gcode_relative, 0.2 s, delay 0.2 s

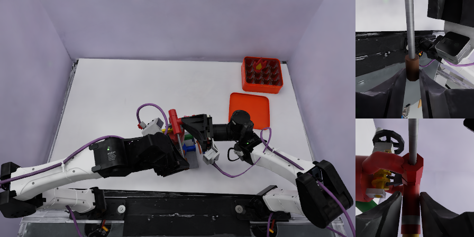R 237 -13 250, 0 100 -5, 1 5 100, 24. L 88 -5 263, 38 -59 -71, 17 -70 69, 17. Camera -166 15 965, 51 0 -86, 0 -100 0

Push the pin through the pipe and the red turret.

T1 G91 G1 X0.0 Y0.0 Z0.0 A0.0 B0.0 C0.0 S0.0
T2 G91 G1 X4.4 Y1.2 Z0.4 A0.0 B0.0 C0.0 S0.0
